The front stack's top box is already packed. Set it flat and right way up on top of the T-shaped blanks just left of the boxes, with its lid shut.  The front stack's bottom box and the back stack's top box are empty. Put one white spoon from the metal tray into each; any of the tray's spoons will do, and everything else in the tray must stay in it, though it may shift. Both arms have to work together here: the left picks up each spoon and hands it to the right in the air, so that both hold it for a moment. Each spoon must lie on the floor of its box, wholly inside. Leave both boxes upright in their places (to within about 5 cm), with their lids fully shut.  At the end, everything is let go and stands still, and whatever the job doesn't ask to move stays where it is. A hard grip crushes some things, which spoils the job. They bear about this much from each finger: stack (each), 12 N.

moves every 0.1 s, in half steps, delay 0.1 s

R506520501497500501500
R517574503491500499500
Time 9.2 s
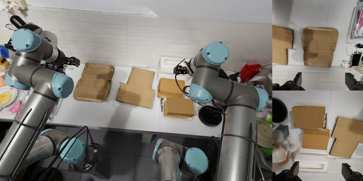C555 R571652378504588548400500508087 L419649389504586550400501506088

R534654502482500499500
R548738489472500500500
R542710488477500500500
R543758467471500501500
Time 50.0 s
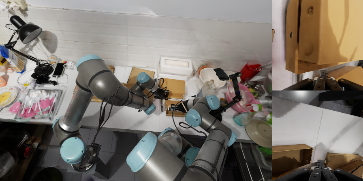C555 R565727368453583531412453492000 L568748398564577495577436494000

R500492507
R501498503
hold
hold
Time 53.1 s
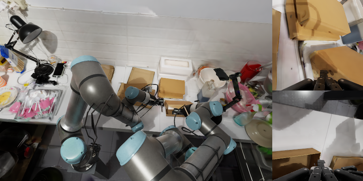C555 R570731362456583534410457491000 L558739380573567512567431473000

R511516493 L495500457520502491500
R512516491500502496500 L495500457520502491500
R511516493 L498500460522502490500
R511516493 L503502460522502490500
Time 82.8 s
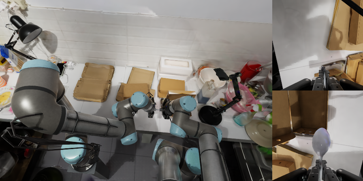C555 R550727365477591535492534406007 L538726365536589529508466594006

L500500500500500500514
L500500500500500500508
hold
hold
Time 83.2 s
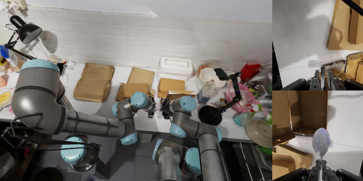C555 R550727365477591535492534406007 L539726365536589529508466594020

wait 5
L494492499
L487484495
R511504502 L484474493
R519506504 L477468491
R529510506 L485468498503508499500
R534514506 L494470506505514499500
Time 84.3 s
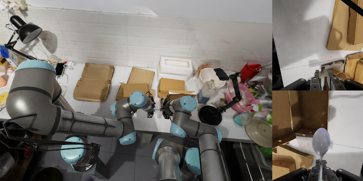C555 R552727365478591535492535407007 L537723364536589529508466594020

R538518506 L507478516508520498500
R541518506499498502493 L515486525510524499500
R541518506 L524490530511528497500
R541518506 L529494533511528497500
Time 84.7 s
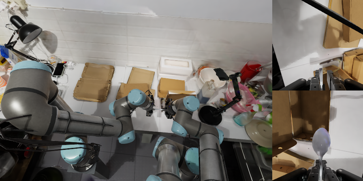C555 R556729366477591535493535406007 L537721366539588529514463592020

R541518506 L531496535511530497500
R541518506 L531496535511530497500
R541518506 L532496536511530497500
R541518506500498500493 L532496536513530498500
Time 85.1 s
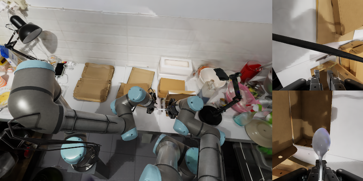C555 R561731367477591535493535406007 L541720370543586528526458587020

R541518506 L532496536513530498500
R541518506 L532498536513530498500
R541518506 L532498536511530497500
R541518506 L532498536511530497500
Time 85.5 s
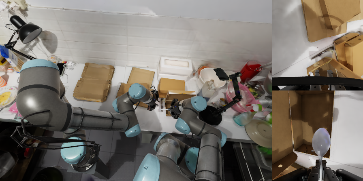C555 R566733368477591535494535406007 L545720374547584526536454581020

R541518506 L531498537511530497500
R541518506500498500493 L530496536511530497500
R540518507 L528498540513532498500
R542518508 L525498540513534498500
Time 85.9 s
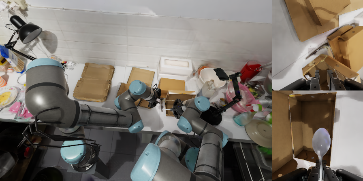C555 R571735369477591535494535406007 L548720379552582524546450574020

R542518508 L521498543515536498500
R542516508 L517500542515538498500
R542516508500498500493 L513500545515540498495
R542516508 L510500546515540498495
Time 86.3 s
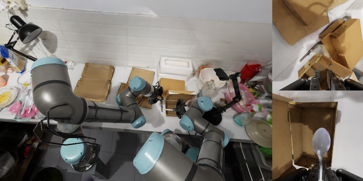C555 R575737370476591535495535406007 L551719383555581521554446564020

R541518510 L507502546516540496493
R539520512 L507502546516540496490
R533524515 L506502545516542496494
R526528518 L506502545516542496500
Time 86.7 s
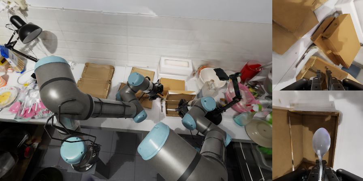C555 R581739371476591535495534406007 L552720389560579516564441549013

R517532522 L505502547516542496495
R511534525 L505500547515542498500
R505536526 L505500547515542498500
R503536527 L505502547515542498500
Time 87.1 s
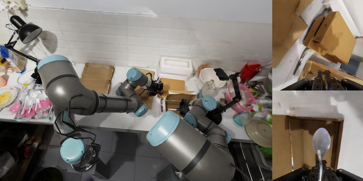C555 R583743374476591535496535406007 L552720394563577510571437533009

R501538526 L506502545515542498495
R501538526 L506502545516542496500
R501536526 L506502545516540496494
R501536526 L507502546516540496492
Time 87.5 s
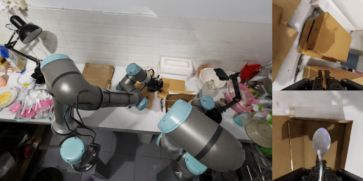C555 R583747377476591535496535406007 L553720399565576505574435518007

R502532524 L515502541514536497495
R501528522 L522502534513532498500
R500524519 L531502523510524499500
R501522514 L537502515507518500500
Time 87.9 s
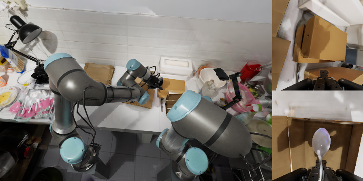C555 R583751380476591535496535406007 L555720404566575500575434503001

R501516510 L542502508504512500500
R500510507 L545502503503508499500
R500506504499498502514 L546502497
R499502502499498502509 L547502495
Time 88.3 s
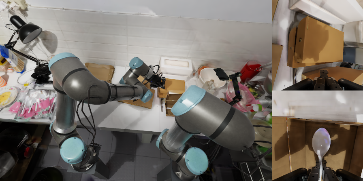C555 R584753382476591535496535406007 L560720406567575497575433497001

R499494495499500502509 L548502494
R498486487500500500509 L548502494
R500478481 L548502494
R500472477 L548502494
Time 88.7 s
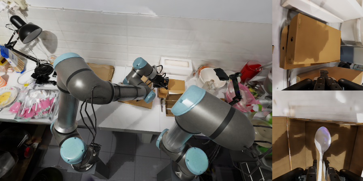C555 R583752381476591534496534406016 L565720405567574497574433496001

R497470473 L548502494
R497468473 L548500494
R497468473 L546498493
R499468471 L545494494
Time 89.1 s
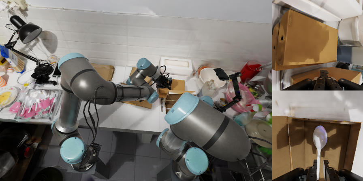C555 R583749378476591534496535406016 L570720404567574497574433496001

R497468470 L541486494
R497466470 L536478494
R497468470 L526482495
R496468472 L518486497
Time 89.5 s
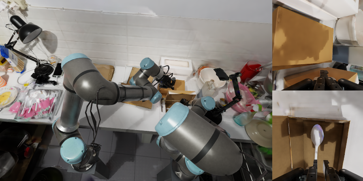C555 R583745375476591535496535406016 L575719403567574497574433496001

R495476476 L510492499
R494480478 L505496499
R494482478 L503498499
R494484478
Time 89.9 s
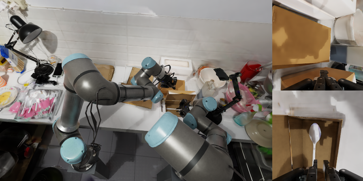C555 R583741372476591535496535406016 L577718403567575497574433496001

R494484478
R493486480
R495486481
R494488483
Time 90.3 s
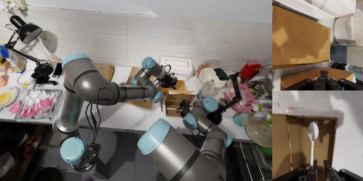C555 R582739370476591535496535406016 L577718403567575497574433496001

R494488483
R495490485
R495492485
R495492488
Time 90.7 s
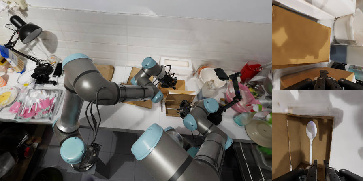C555 R582738368476591535496535406016 L577718403567575497574433496001

R495494488
R497494489
R496494491
R496496491
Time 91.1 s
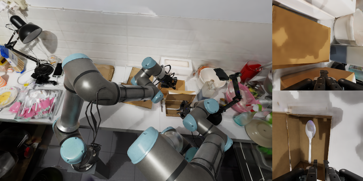C555 R581737367476591535496535406016 L577718403567575497574433496001

R498496492
R498496492
R498496492
R497496493
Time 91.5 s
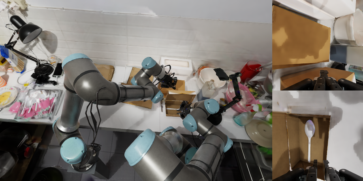C555 R581736366476591535496535406016 L577718403567575497574433496001

R497496493
R497496493
R497496493
R498496492
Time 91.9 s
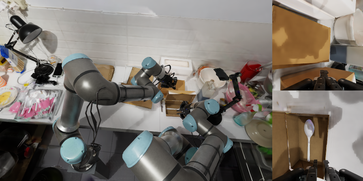C555 R581736365476591534496535406016 L577718403567575497574433496001

R498496492
R499496495
R499498497
hold
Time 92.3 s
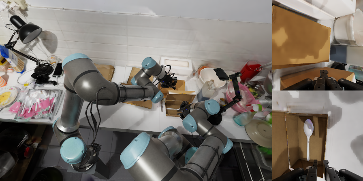C555 R581735364476591534496534406016 L577718403567575497574433496001

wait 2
R501500491 L509502496
R501500482 L520504493
R503500472 L529506490
R504502465 L538508487
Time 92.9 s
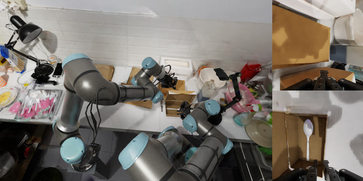C555 R581735364476591535496535406016 L578718403567574497574433496001

R504502463 L540508484
R505502461 L542508481
R503502460 L537506473
R503502460 L533506468497500501500
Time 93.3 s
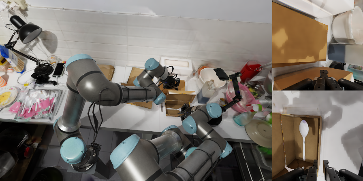C555 R582735359476591535496535406016 L582718401567574497574433496001

R503502460 L527504463
R503502460 L524504460
R505502461 L518506457496500500500
R505502461 L515508455
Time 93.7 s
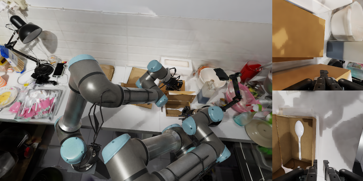C555 R582735355476591535496535406016 L585719397567574496574433497001

R503502472 L510510455493500500500
R501502479 L506514455493500500500
R500502488 L502518457492500502500
R499502495 L501522456490500501500
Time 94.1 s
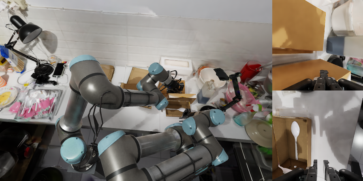C555 R583735351476591535496535406016 L587720391567574494574433499001

L499524458490500501500
L499526458490500501500
L498528460490500501500
L498530460490500501500
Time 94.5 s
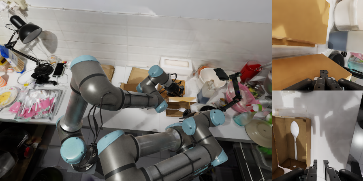C555 R583735350476591535496535406016 L587722387566574492575433501001

L500534461490500501500
L499536462490500501500
L499536462490500501500
L498536464490500501500
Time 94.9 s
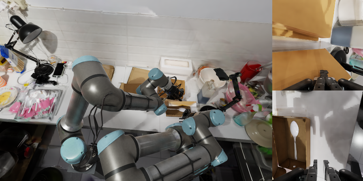C555 R582735350476591535496535406016 L586725382566574489575434504001

L500538465490500501500
L500538465490500501500
L500540465490500501500
L500540465489500503500
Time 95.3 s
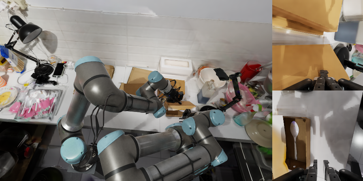C555 R582735350476591535496535406016 L586730378566574486575434507001

L498538464492500502500
L499534462492500502500
L497532461492500502500
L498530460492500502500
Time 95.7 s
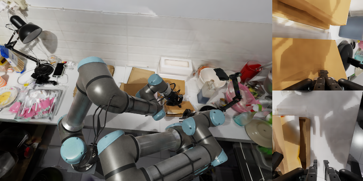C555 R582735350476591535496535406016 L586734374566574483575435509001

L498528460492500502500
L498528460492500502500
L499528462495500501500
L499530467
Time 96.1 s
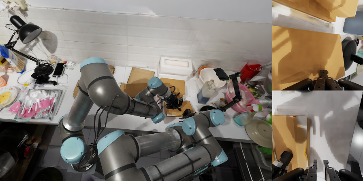C555 R582735350476591535496535406016 L586736370565573481576435511001

L499532474497502501500
L500532481
L499532486497500501500
L500532488
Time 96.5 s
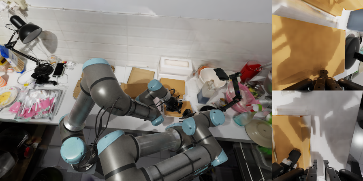C555 R582735350476591535496535406016 L586740367565573480576436511001

L501532491
L500532493497500501500
L500526496
L500520496
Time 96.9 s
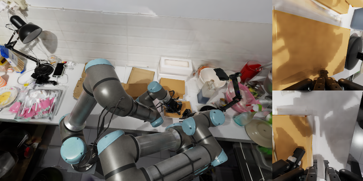C555 R582735350476591535496535406016 L586743366565573480576436512001

L496506500
L492494505
L488486509
L486478512
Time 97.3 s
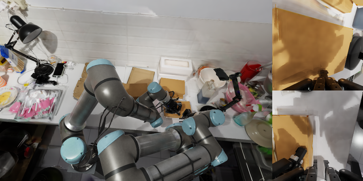C555 R582735350476591535496535406016 L585744366565573479576436512001

L487480511
L487480511
L488480512
L488482512
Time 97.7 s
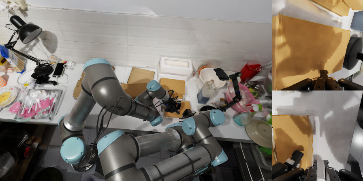C555 R582735350476591535496535406016 L584741367565573479576436512001

R500492500 L487478513
R500482500 L486476512
R500474500 L485472514
R500468500 L482470515
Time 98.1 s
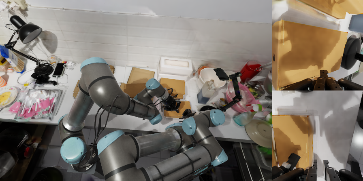C555 R582734350476591535496535406016 L582739368565573479576436512001

R500466500 L482470515
R500464500 L481470517
R500472500 L486478512
R500482500 L490486508
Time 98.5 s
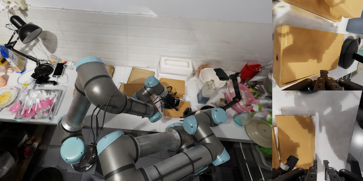C555 R582730350476591535496535406016 L580735370565573479576436512001

R500490500 L495492504
R500494500 L498496503
L499500502
hold
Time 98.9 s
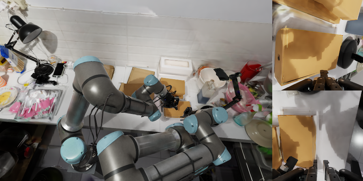C555 R582728350476591535496535406016 L579734371565573479576436512001

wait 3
L503498518
L502492567505502499500
L497482638514506497500
L486468715522508494500
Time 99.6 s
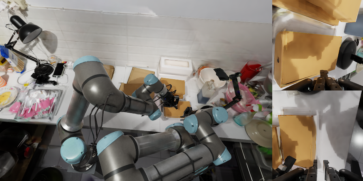C555 R582728350476591535496535406016 L580733375565573480576436511001

L465456782528510491500
L465462735523508493500
L442456759526508492500
L422454756526508492500
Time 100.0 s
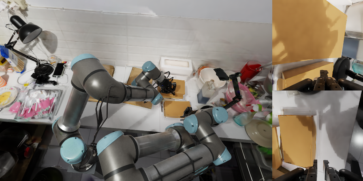C555 R582728350476591535496535406016 L577729402567573484574433502001

L433464702519506495500
L425464693519506495500
L434472649515504498500
L452480604511504497500
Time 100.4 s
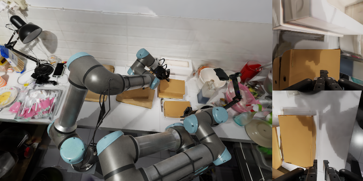C555 R582728350476591535496535406016 L570724428568572489572431494001

L468488565507502500500
L482494534
L491498515
L496502507
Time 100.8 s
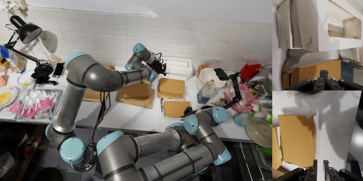C555 R583728350476591535496535406016 L565722438569572491571431491001

L498502503
hold
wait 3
R496500507498506503500
R493500516496512507500
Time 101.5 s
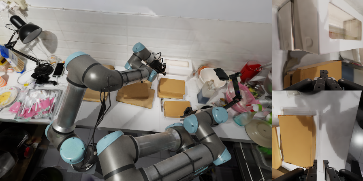C555 R582728350476591535496535406016 L565722439568572491572431490001

R486500527494520510500
R484498535492524514500
R482498538492528514500
R480498542491530515500
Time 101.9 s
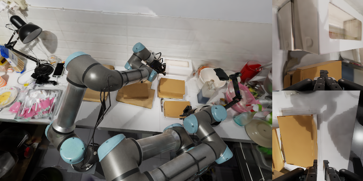C555 R581728353475591534488532406016 L565722439568572491572431490001

R480498542491530515500
R481496544493530516500
R481496544494530515500
R481496544494532515500
